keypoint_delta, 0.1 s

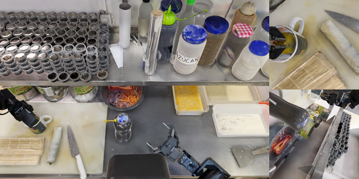R 85 861 350, -71 1 70, 62 -45 64, 107. L -517 924 441, 1 100 6, -64 5 -77, 10. Camera 1053, 0 83 56, 100 0 0

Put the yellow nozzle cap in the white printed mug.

R533443508521544517480474485 L499531499506500505494502490
